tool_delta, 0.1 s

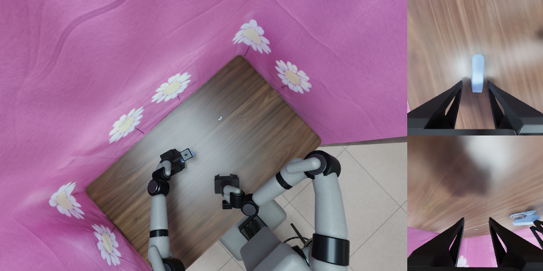R 97 1128 -101, -2 93 37, -100 0 -5, 49. L -105 1154 -21, 38 90 21, 46 2 -89, 49. Camera 1205, 0 100 7, 100 0 0

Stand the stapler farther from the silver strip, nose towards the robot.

R500500500500500500501 L495505514498501501496
